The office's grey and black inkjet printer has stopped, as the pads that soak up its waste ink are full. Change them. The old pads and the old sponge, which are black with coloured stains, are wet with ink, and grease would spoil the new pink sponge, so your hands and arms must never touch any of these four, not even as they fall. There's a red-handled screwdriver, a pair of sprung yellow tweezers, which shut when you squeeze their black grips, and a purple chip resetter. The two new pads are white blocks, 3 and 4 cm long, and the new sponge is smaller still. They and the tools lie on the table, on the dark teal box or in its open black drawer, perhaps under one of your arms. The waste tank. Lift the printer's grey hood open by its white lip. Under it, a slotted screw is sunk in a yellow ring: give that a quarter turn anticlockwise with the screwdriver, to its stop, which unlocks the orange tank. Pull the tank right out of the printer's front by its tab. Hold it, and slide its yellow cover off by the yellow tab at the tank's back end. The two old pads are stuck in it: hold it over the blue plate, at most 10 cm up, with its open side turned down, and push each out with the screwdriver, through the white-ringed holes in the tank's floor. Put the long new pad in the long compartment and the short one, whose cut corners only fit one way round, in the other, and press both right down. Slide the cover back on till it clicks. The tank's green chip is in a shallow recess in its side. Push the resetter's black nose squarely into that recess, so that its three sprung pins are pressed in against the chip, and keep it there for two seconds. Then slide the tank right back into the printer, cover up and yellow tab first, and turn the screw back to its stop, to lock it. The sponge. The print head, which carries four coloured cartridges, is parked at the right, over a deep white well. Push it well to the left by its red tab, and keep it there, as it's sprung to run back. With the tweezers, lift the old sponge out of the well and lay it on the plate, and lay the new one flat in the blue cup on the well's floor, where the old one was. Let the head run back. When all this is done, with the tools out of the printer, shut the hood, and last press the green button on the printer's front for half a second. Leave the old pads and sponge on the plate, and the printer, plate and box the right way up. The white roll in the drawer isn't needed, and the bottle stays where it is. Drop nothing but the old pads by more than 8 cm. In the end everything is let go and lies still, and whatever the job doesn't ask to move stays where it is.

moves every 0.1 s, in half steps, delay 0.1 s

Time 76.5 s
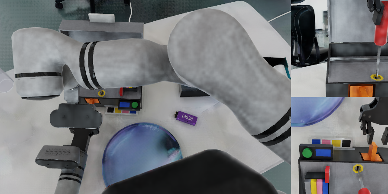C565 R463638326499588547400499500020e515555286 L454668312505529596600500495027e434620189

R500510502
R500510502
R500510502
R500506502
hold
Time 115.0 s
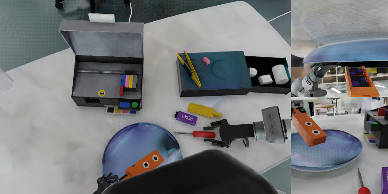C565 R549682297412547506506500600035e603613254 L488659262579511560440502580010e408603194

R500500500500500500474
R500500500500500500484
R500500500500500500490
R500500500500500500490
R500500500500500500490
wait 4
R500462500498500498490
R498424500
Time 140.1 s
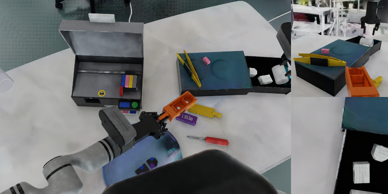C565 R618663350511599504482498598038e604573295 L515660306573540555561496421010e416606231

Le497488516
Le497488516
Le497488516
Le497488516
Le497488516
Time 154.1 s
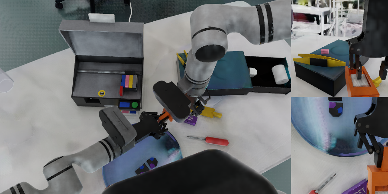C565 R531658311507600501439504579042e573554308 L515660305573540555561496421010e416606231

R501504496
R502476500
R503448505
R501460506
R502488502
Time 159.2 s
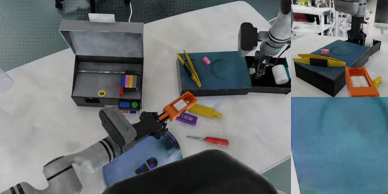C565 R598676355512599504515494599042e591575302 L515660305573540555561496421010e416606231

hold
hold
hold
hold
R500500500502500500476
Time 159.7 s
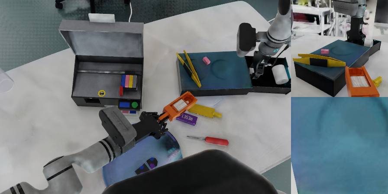C565 R598676355512599504514494599042e590575303 L515660305573540555561496421010e416606231

R500500500500500500476
R504498501500500500485
R500500500500502500490
R498500500500500500490
R500500500500500500490
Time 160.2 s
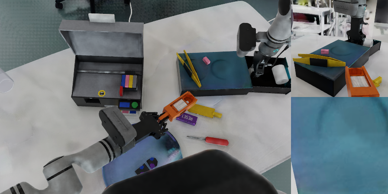C565 R598676355512599504515494599029e591575303 L515660305573540555561496421010e416606231

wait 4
R500466500
R500434500
R504426503
R498436502
R483448493
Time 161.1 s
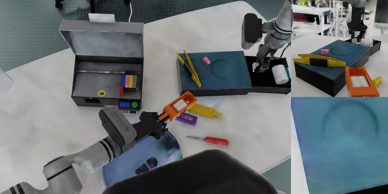C565 R597666355512599504515494599029e594567302 L515660306573540555561496421010e416606231

R472452486
R461446480
R456440477
R450434476
R448432474
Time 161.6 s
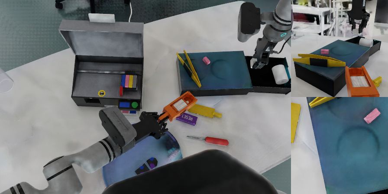C565 R587652349512599504515494599029e597557300 L515660306573540555561496421010e416606231

R468458486
R492486498
hold
hold
R467508490498486502490e491504506
R383524463491452502490e463514523
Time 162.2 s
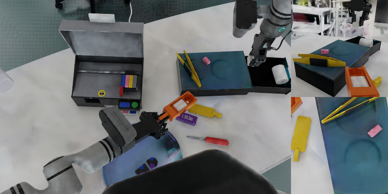C565 R581646347512599504513494599029e596552300 L515660306573540555561496421010e416606231

R296536419485416505490e427524541
R268534383483396505490e404526544
R311524373487402502490e406522535
R384512406494434501490e435514520
R455504459498472500490e472506507
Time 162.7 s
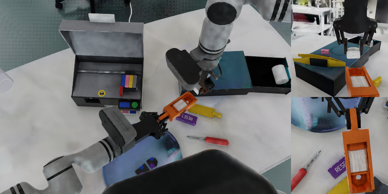C565 R537652324508600501444504583029e580556307 L515660306573540555561496421010e416606231

R493500493
hold
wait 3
R498506500503502505490
R498512502506502509490
R500508502507502507490
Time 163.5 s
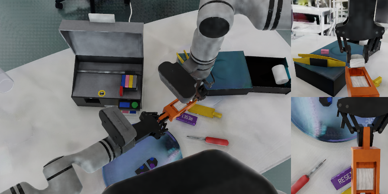C565 R533653321506600502439502579029e578557308 L515660306573540555561496421010e416606231

R500508500
R496512497
R499514496
R497514495
R496514497
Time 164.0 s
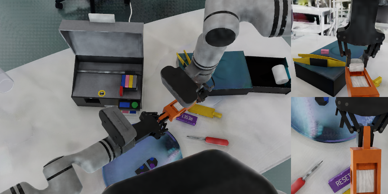C565 R533656321504600505439498580029e580558307 L515660306573540555561496421010e416606231

R496510497
R500506500
hold
hold
hold
R500502500500500500514
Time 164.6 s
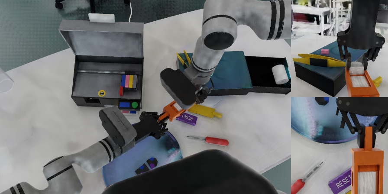C565 R533657320503600505439498579029e580559307 L515660306573540555561496421010e416606231

R500500500498500500514
R500500500498500500510
hold
hold
hold
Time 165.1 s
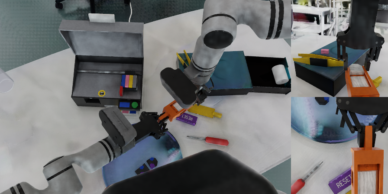C565 R533657320504600504439499579041e580559307 L515660306573540555561496421010e416606231

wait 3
R500488500
R502478502
R515484497
R529496487
R529500485
R525500489
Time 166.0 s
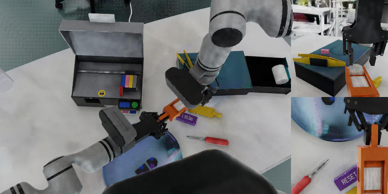C565 R537655318504600503439500579041e583558307 L515660305573540555561496421010e416606231

R514508492
R505516497
R501520496
R499522494
R499522496
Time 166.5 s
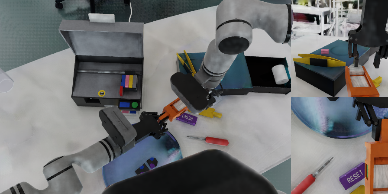C565 R539658317504600504439499580041e585558306 L515660305573540555561496421010e416606231

R499522494
R499514496
R500506498
R502476500
R503448505
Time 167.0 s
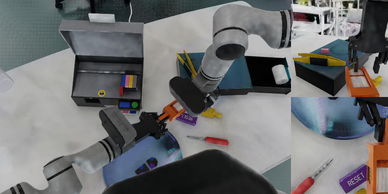C565 R538660316504600504439499579041e584560306 L515660305573540555561496421010e416606231

R502460509
R505488505
hold
hold
hold
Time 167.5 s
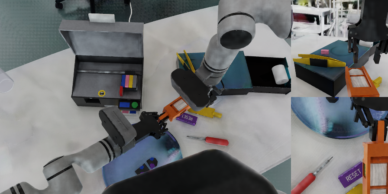C565 R539654317504600504439499579041e585556306 L515660306573540555561496421010e415606231

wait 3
L496502497e498500498
L492500490e492498490
L484498479502500500491e486496479
L477496469504502503491e480496468
L473498462503502505491e475492462
L469496459505502505491e474492456
L470496453503502505491e475490452
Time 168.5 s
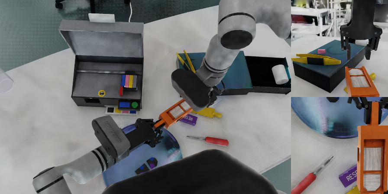C565 R539654317504600504439499579041e585556306 L511659298574540555560500420010e411605224

L473494452503502505491e477490451
L478494455e481490453
L481496460501502504491e486490458
L486496469e488492469
L489498482e494496478
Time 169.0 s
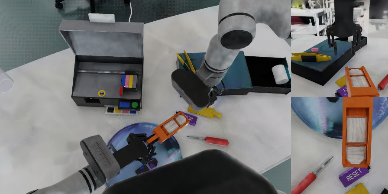C565 R539654317504600504439499579041e585556306 L506656287574541554558504418010e406602214

L495500493e498500487
L498500498
hold
hold
hold
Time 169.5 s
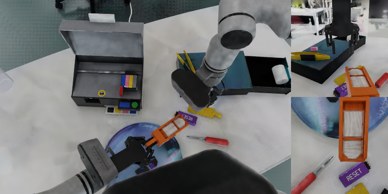C565 R539654317504600504439499579041e586557305 L505656286574541554558504418010e406601213

R502504498502506502500e509502498
R515516497501524506500e526512491
R531528498498544510500e549526481
R547538497496562511500e567534470
R560542493493574513500e577536458
R571542491494578511500e580532446
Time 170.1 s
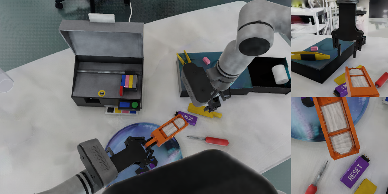C565 R546660316497600502473497596041e596561301 L505656286573541554558504418010e405601212

R577540491496576509500e575524441
R574534488497566506500e564516443
R563524488497552504500e548510452
R538514493500532502500e528506469
R517506497500512500500e511502488
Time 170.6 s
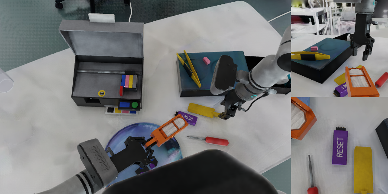C565 R562669314491600503531500595041e612567288 L505656286573541554558504418010e405601212

hold
hold
hold
hold
R497520504500500500487
R496538501500500500487
